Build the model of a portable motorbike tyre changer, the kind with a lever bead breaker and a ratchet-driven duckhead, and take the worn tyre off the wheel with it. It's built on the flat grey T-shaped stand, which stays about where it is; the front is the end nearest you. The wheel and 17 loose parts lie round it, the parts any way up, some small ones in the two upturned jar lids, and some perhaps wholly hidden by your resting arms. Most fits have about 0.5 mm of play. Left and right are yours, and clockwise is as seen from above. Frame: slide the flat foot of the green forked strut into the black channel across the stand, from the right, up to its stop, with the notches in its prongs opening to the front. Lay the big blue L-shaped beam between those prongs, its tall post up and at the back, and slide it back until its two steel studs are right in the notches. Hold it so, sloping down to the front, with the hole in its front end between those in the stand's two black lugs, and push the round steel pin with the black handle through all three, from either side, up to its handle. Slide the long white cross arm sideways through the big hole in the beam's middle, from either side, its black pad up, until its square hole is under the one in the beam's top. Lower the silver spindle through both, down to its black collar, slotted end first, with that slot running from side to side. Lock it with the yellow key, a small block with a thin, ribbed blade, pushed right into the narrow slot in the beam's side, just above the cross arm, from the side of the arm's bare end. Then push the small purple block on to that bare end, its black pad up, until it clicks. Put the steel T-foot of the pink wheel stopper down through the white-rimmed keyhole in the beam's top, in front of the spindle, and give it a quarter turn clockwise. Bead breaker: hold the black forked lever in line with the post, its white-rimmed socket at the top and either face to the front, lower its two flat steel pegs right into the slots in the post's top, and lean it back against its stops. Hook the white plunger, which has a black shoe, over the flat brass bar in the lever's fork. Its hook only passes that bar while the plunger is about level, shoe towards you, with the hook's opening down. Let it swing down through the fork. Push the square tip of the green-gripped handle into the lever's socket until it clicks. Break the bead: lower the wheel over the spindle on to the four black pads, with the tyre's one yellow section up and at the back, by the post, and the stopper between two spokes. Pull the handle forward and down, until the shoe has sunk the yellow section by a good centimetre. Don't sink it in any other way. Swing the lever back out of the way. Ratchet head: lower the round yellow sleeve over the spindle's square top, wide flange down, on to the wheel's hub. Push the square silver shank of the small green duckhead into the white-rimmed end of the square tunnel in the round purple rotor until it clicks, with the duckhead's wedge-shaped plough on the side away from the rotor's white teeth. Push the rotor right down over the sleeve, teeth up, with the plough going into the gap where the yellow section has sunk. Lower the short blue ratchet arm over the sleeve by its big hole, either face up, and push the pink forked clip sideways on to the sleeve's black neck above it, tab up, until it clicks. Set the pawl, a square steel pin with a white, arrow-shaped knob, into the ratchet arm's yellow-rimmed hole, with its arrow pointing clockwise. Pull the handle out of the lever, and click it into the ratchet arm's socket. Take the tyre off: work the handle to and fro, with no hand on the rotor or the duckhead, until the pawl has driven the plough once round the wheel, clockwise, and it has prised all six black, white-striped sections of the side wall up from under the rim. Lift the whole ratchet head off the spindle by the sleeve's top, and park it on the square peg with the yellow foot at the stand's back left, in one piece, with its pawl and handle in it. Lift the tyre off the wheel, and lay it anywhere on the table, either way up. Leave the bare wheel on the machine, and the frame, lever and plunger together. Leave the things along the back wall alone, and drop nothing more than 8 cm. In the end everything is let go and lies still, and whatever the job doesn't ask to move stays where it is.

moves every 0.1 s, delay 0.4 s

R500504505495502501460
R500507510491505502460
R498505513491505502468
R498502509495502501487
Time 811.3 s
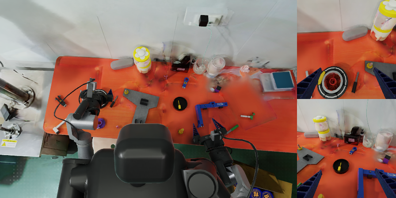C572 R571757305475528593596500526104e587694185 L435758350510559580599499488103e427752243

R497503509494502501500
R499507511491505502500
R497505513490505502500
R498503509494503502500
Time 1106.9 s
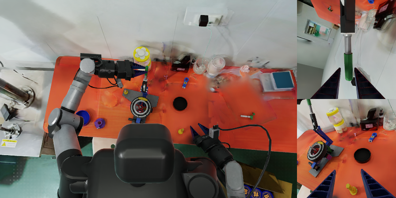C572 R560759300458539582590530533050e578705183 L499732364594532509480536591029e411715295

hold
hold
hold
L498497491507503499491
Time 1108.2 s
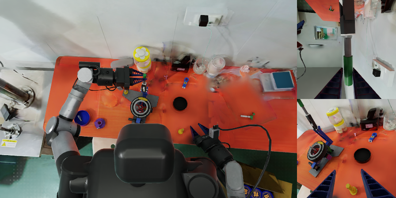C572 R560759300458539582590530533050e578705183 L498729352597523507492503600020e405723286

L493508477518504499500
L493508477518504499500
L494510477518504499500
L494512479518504499500
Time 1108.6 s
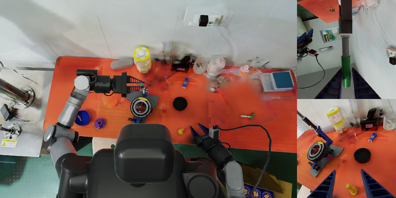C572 R560759300458539582590530533050e578705183 L496730342598518505499476597020e402728279

L495514480517504500500
L495514481518503500500
L495515481518502500500
L495517482518502500500
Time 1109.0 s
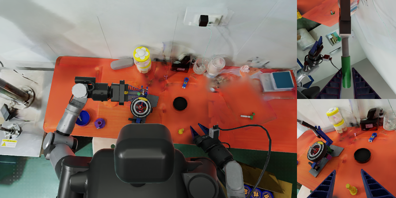C572 R560759300458539582590530533050e578705183 L493734332599516504505450587020e400733271

L495518484518502500500
L495519485518502501500
L496520487518501500500
L497520488518500499500
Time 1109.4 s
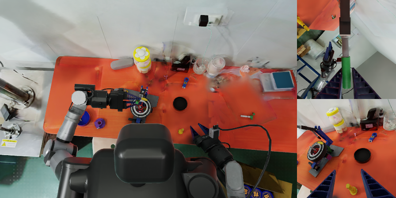C572 R560759300458539582590530533050e578705183 L491740325599516504509429569020e400737263

L497519490515499499500
L497517492513498498500
L498515494511498497500
L498514495509499498500
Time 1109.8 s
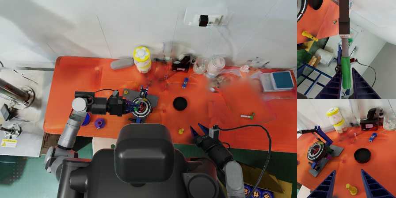C572 R560759300458539582590530533050e578705183 L490748319599515506510412546020e401741256

L498513497509499498500
L498513498509499498500
L499514498508498497500
L499513498508498497500
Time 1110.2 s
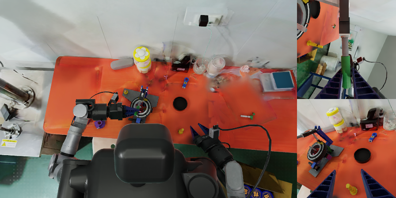C572 R560759300458539582590530533050e578705183 L489754316599511510507404528020e404744249

L499514498508499497500
L498513499509499497500
L499513500509498497500
L499513500508498497500
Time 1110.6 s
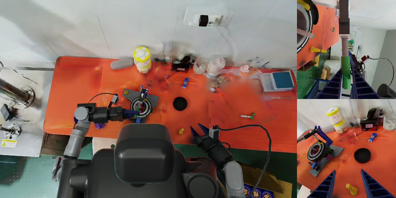C572 R560759300458539582590530533050e578705183 L489760315599506513504401514020e407746246

L499515500508498498500
L499515501508499498500
L500513501508499498500
L500512502506499498500
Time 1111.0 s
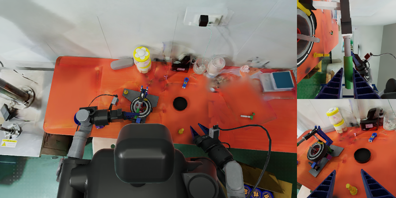C572 R560759300458539582590530533050e578705183 L489764315599500515500400499020e411748245

L499510501505499498500
L499506501
L500505501502500499500
L500505501503500499500
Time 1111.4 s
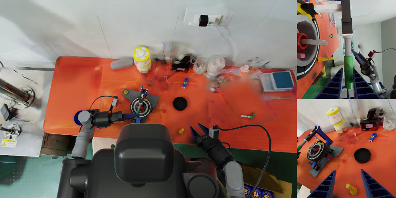C572 R560759300458539582590530533050e578705183 L489769315599495516497401487020e415749246

L500507501503499499500e497498505
L500507502504499499500e497498506
L500508501
L499504500
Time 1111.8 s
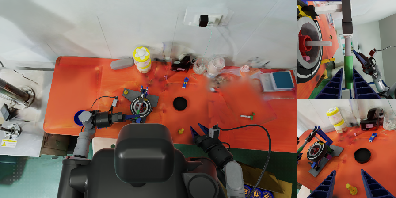C572 R560759300458539582590530533050e578705183 L489772315598492516495402481020e417750248

hold
hold
hold
L500503501502500500500
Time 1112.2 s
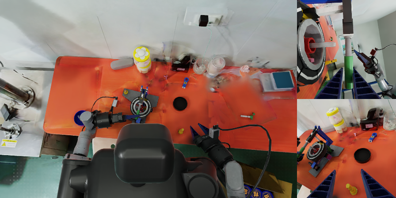C572 R560759300458539582590530533050e578705183 L489774316598490517494403477020e416749250

L500505501504499499500
L500505502504499499500
L500505502503500499500
L500506502503500499500
L501506502503499499500
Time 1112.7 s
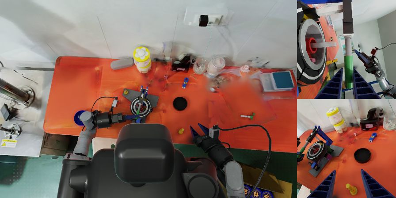C572 R560759300458539582590530533050e578705183 L489774316598489517494404474020e417749251

L501506502503499499500
L500506502503499499500
L500506502503499499500
L500506502503499499500
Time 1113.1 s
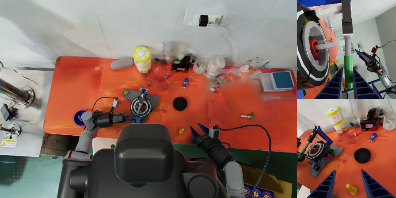C572 R560759300458539582590530533050e578705183 L489776316598486516492405469020e419749254

L500500500500500500500
L500500500500500500500
L499500500
L499500500
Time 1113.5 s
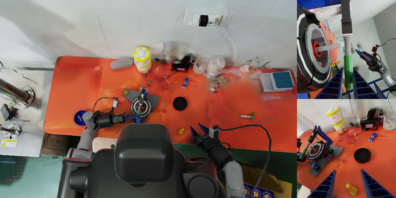C572 R560759300458539582590530533050e578705183 L489777317597483516490408463020e420749256

hold
hold
hold
hold
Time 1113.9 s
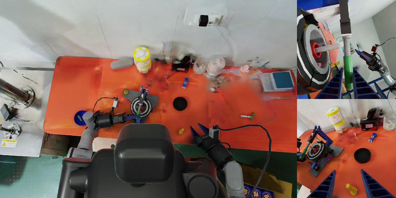C572 R560759300458539582590530533050e578705183 L489777317597482516489408462020e421749257

L499495498492500503500
L498489497485501506500
L499481494484502506500
L500476493484503505500
L501474494484503505500
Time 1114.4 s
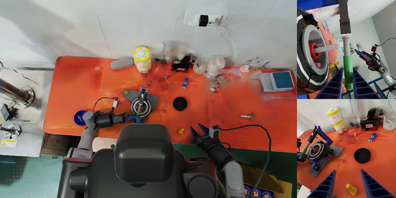C572 R560759300458539582590530533050e578705183 L489777317597484517490407466020e420749256

L501473496484503505500
L502472498484504504500
L502473499484504504500
L503473502484503504500
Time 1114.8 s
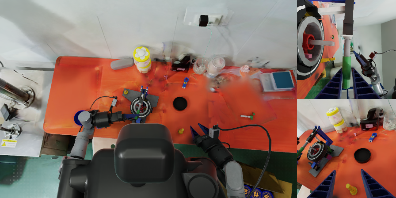C572 R560759300458539582590530533050e578705183 L488770315598497517498400492020e412748247

L503474503484503504500
L504474505484503504500
L504474506483503504500
L504475508483502502500
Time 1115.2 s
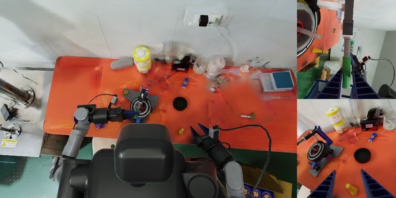C572 R560759300458539582590530533050e578705183 L488760315599507513505402519020e404744247

L505476510483501500500
L505478511482501499500
L504479513482500499500
L505481514482499500500
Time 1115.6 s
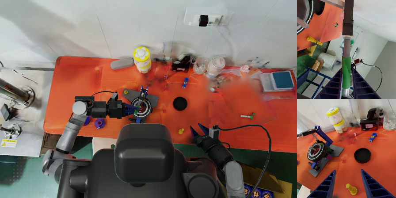C572 R560759300458539582590530533050e578705183 L489751318598516508511411544020e398739254

L505481515483498500500
L505482517483498499500
L506483518482498499500
L506486519482497500500
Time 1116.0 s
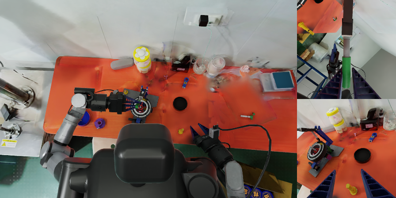C572 R560759300458539582590530533050e578705183 L490742323599516504509427567020e397735262

L506487520482497500500
L506488521482497500500
L507489522482497501500
L507491522482496501500
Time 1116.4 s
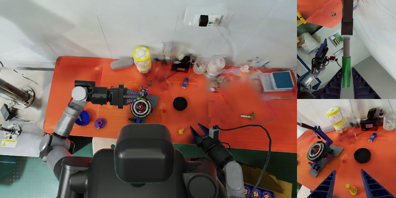C572 R560759300458539582590530533050e578705183 L492736331599516504506447585020e397731270

L506492522483496501500
L506495523483496502500
L507496524483495502500
L508498523482495502500
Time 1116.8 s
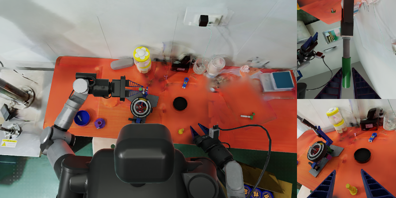C572 R560759300458539582590530533050e578705183 L495731340598518505501473596020e399727278

L508500522482495503500
L507501521484496503500
L506502518487496502500
L506502514490497502500
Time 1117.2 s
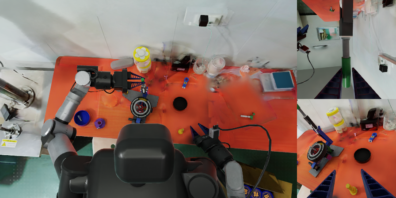C572 R560759300458539582590530533050e578705183 L497730350597522507493499600020e402722285

L504501507495499501500
L504500505495499501500
L504502505494499501500
L504501506495499501500
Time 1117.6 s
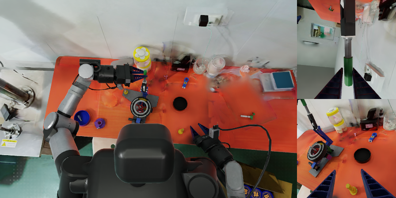C572 R560759300458539582590530533050e578705183 L499731358596527508486521597020e406717291

L503501504495499501500
L503501504496500501500
L503501504496500501500
L503501504496499501500
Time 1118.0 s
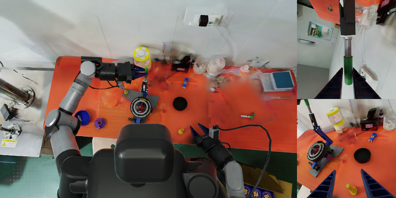C572 R560759300458539582590530533050e578705183 L499732361595529509483528594020e408715293

L503500502497500501500
L503500500
L502499499
L502499498
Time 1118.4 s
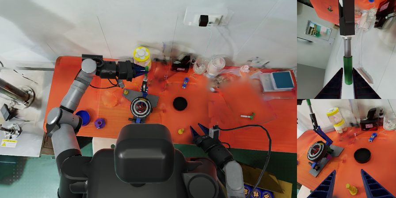C572 R560759300458539582590530533050e578705183 L500733363595531509481534592020e410714295

L502499498
L502499499
L502499499
hold
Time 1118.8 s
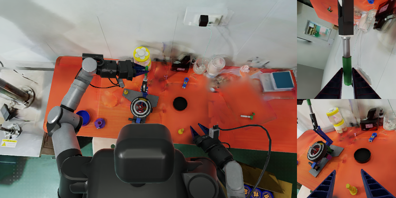C572 R560759300458539582590530533050e578705183 L500733364594532508480535591020e410713296

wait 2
L500500500500500500515
L500500500500500500515
L500500500500500500510
hold
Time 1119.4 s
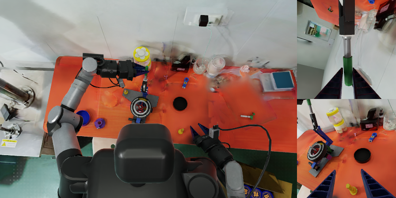C572 R560759300458539582590530533050e578705183 L501733364594532508480535592020e411713296

hold
hold
hold
hold
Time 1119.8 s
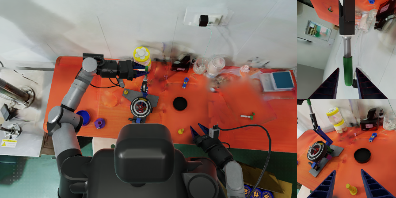C572 R560759300458539582590530533050e578705183 L501733364594532508480535591034e411713296

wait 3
L489496499500500500516
L478492498500500500516
L471496495505500503509
L472502490510501506500
L476508486513502509500
L479511484515502511500
